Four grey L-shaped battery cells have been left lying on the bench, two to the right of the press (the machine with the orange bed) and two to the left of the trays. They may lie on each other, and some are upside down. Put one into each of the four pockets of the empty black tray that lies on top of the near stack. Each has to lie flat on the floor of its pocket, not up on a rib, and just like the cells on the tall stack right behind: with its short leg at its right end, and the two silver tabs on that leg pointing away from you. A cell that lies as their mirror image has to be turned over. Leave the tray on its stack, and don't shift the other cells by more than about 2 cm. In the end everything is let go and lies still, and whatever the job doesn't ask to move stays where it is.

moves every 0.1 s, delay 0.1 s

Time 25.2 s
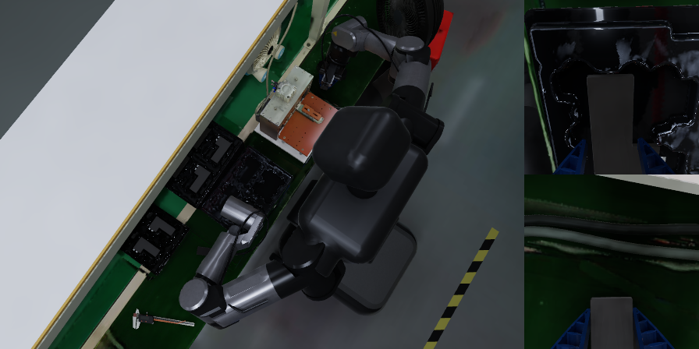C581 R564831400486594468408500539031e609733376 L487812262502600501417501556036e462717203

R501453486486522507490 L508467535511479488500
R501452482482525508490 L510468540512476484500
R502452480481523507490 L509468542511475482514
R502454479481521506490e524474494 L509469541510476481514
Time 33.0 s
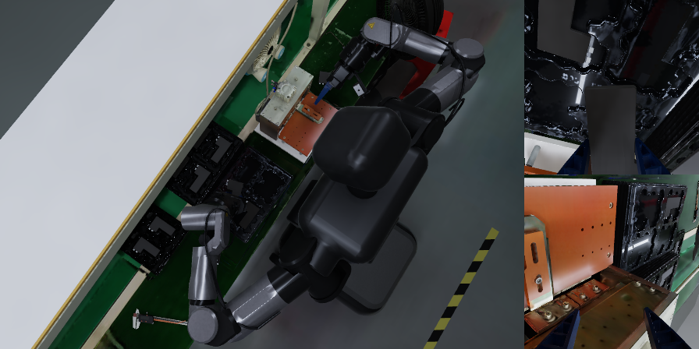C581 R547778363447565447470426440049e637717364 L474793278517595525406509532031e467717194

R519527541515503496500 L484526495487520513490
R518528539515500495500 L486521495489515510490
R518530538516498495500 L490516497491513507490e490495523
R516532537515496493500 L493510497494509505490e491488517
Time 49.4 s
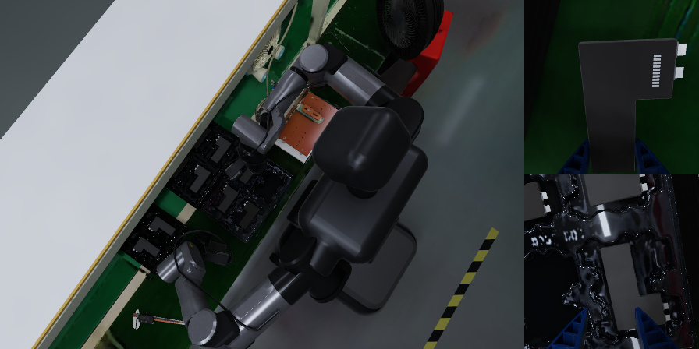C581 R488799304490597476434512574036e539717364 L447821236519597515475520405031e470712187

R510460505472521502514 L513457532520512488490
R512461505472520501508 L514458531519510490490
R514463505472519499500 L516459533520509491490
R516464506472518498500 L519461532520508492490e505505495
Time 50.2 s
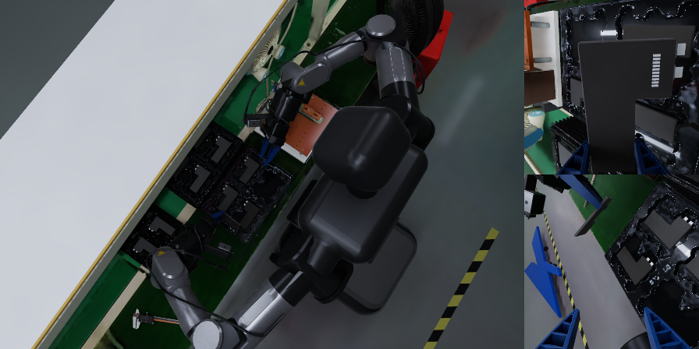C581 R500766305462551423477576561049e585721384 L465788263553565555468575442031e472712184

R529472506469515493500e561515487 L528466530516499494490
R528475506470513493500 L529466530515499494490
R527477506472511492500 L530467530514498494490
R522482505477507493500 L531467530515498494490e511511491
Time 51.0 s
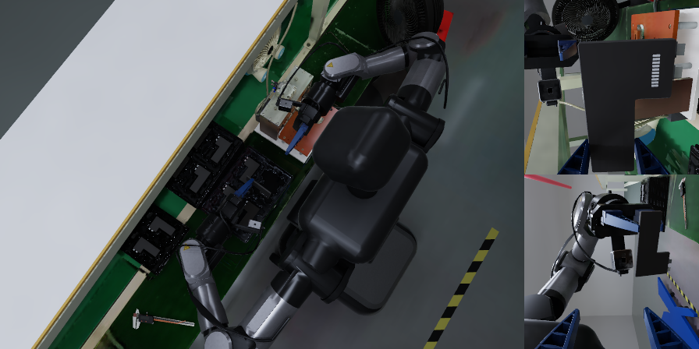C581 R517747307445501416499600502049e617727375 L491761289558523578488597480031e479718179

L527470526513498494490
L521476521510498495490e510526503
L518480517508498496490e509523503
L511486512506499498490
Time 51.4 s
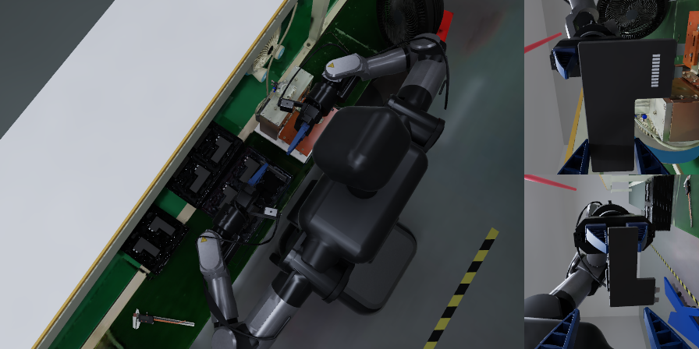C581 R518747307445500417500600500049e618727374 L502750299556505583498600496031e483727179

L507492507504500500490
L502496504
L501498501
hold
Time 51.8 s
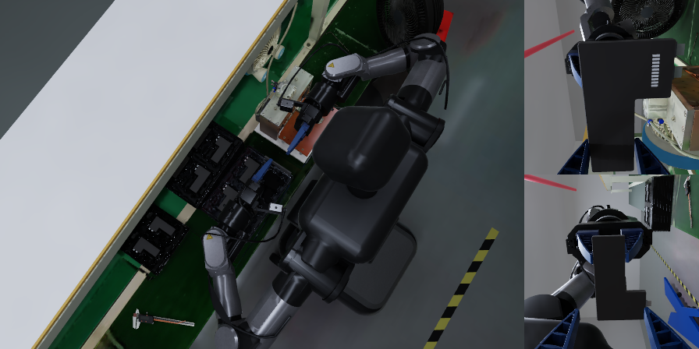C581 R518747307445500417500600500049e618727374 L504747301555500583500600500031e484731180

hold
R497499497
R494499493
R489499483
R483499476
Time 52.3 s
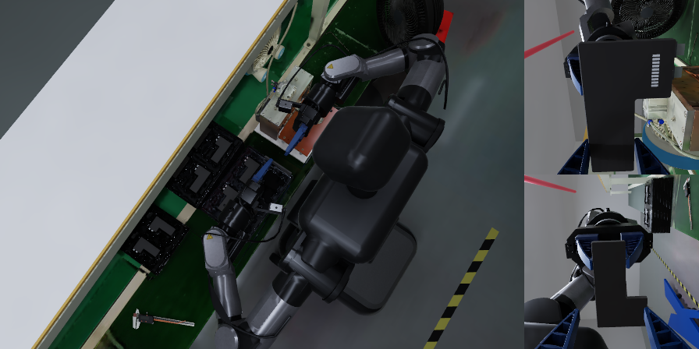C581 R516747306444500417501600500049e617729374 L505747301555500583499600500031e484731180

R484498476500499502500
R487497479
R493498487
R497499492
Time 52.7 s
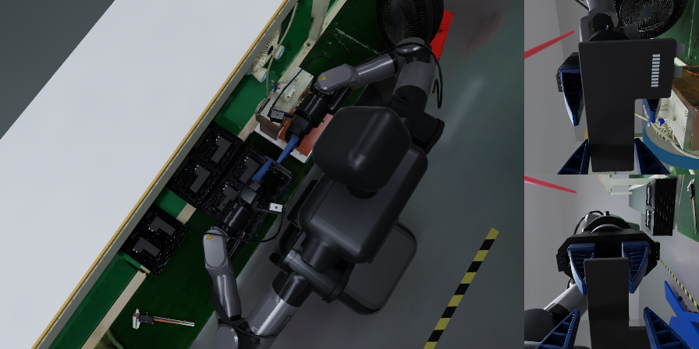C581 R510747298444500417499600500049e610734375 L505747301555500583499600501031e484731180

R499500496501500500471
R500499498501500500471
R501500499500500500483
R501501499500500500490
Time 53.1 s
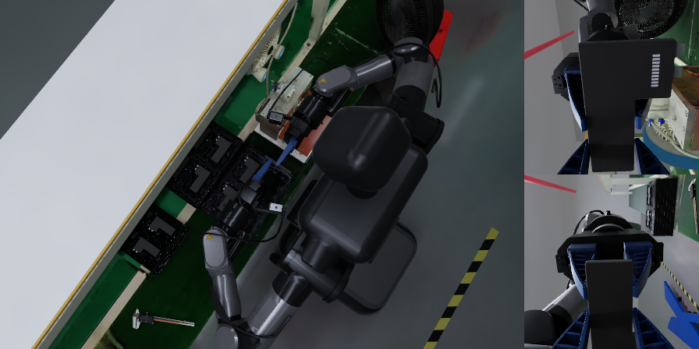C581 R509746296444500417499600501031e609734375 L505747301555500583499600501031e484731180

R500501499500500500490
R500500499500499500490
hold
hold
hold
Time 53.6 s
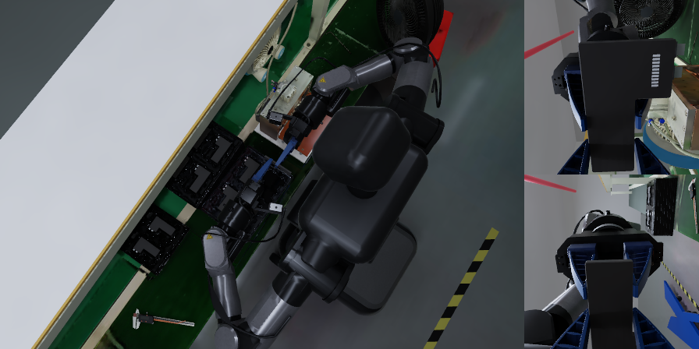C581 R509747296444500417499600501031e609734375 L505747301555500583498600501031e484731180

hold
L500500500500500500514
L500500500500500500510
L500500500500500500506
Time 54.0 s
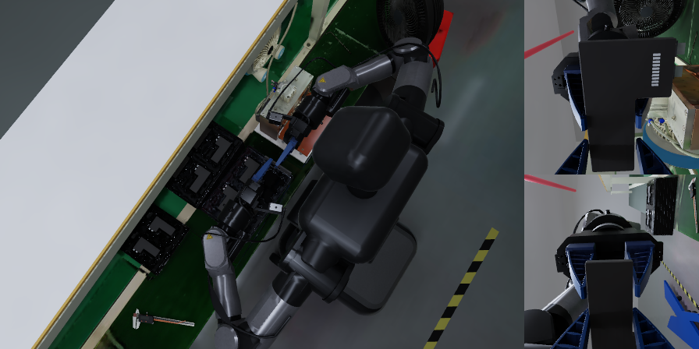C581 R509747296444500417499600501031e609734375 L504747301555500583498600501037e484731180

hold
hold
hold
R504501506 L495500493500500500510
R508501512501500500490 L491499487500500500510
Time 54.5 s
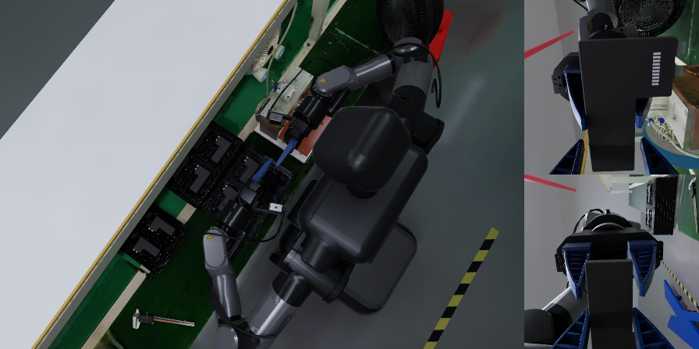C581 R509746296445500417499600501031e609734375 L504747301556500583498600501042e484730179

R505516511513499504490 L480497473499499499506
R502529505523496508490 L473494461
R499534499528492509490 L468494455
R497537496530489510490 L468493454e514484485
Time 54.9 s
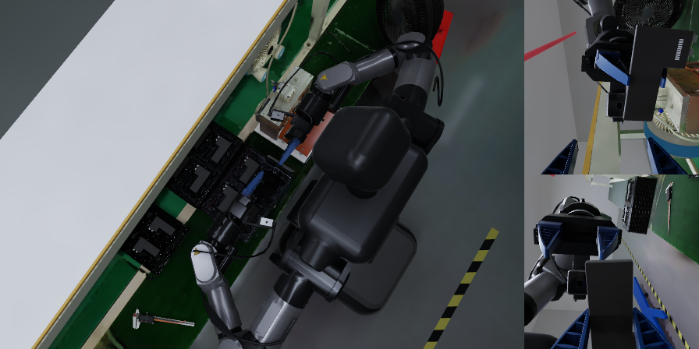C581 R511755299448515416491597523031e608729377 L496744288556500583499600501049e487723174

R497537495530486511490 L469493456e513489489
R497537495529485510490 L470493459
R495536494528484508490 L476494467
R495534493528483507490 L481495474
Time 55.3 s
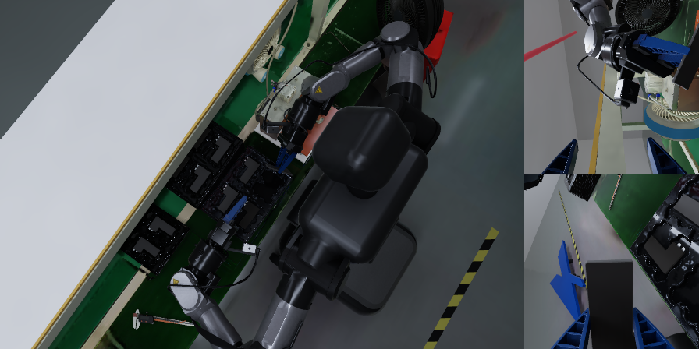C581 R511772297461545420470576558031e594725382 L484741270556500583499600501049e491717170

R495532493528483506490e453501499 L487497482
R495530492528483504490e450506493 L491499489
R494527490527483502490 L496499495
R494527490527483501490 L499500498
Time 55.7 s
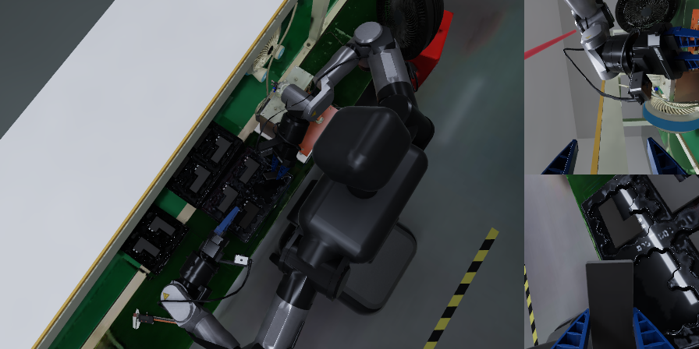C581 R509787295475574438451546574031e574725381 L480739264555500583499600500049e491715169

R493525491528483500490
R494524490529483498490
R493522490528483497490
R493520491526484495490 Le496493501
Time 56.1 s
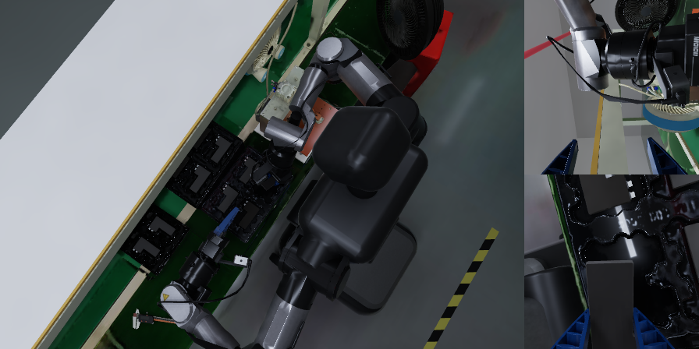C581 R507798292489595469434516573031e547725369 L480739264555500583499600500049e491714169

R494516493521487495490 Le496492501
R495513494516489496490
R497509497511493497490e476480471
R498506498507496498490e482476479
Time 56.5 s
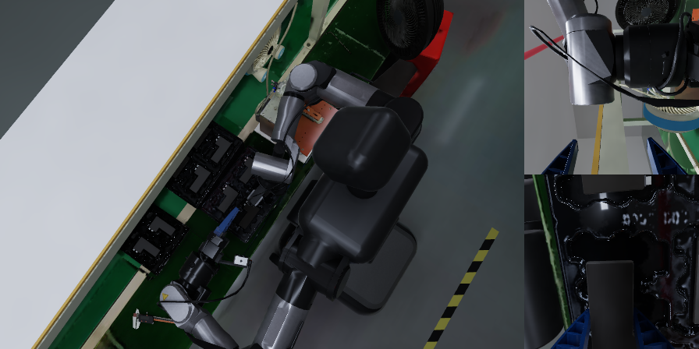C581 R506804289499600495422502563031e530722351 L480739264555500583499600501049e490713169

R496502502504497500490
hold
hold
hold
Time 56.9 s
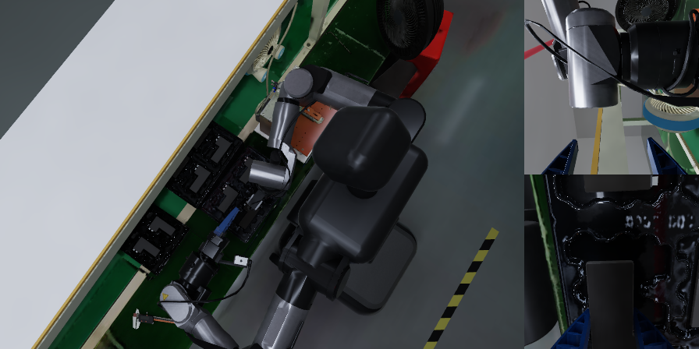C581 R505805289500600500420500560031e526717346 L480739264555500583499600500049e490713169

hold
R500506500
R500512500
R501520500
R502525500e498502493
R503520500e497499494
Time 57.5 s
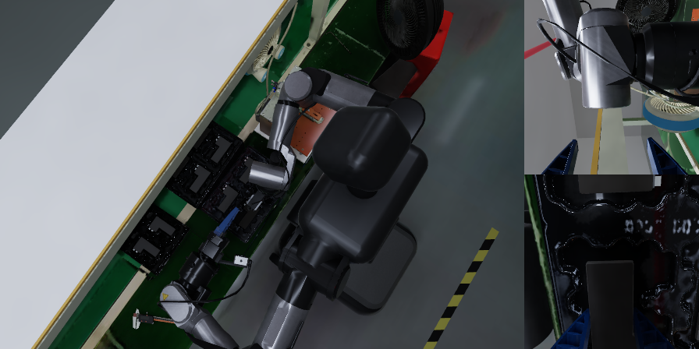C581 R505811289500600500420500560031e526719345 L480739264555500583499600500049e490713169

R500513502
R499508500
R501505500
R500503500
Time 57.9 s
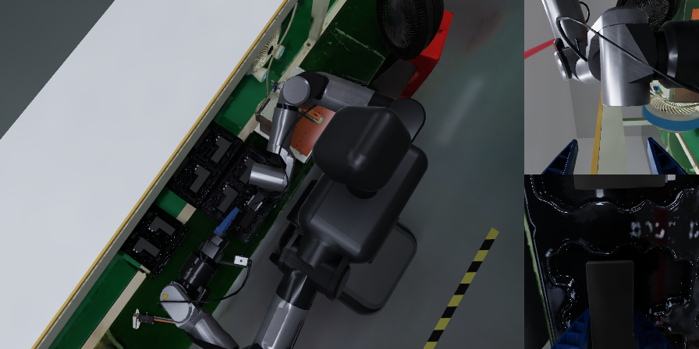C581 R505816289500600500420500560031e525720343 L480739264555500583499600500049e490713169

hold
R500501499500499500514
R501500499500499500505
hold
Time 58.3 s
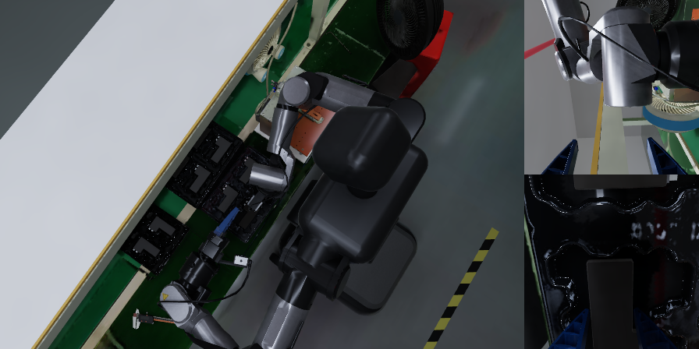C581 R505817289500600500420500559036e525720343 L480739264555500583499600500049e490713169

hold
hold
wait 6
R500492501
R500484501
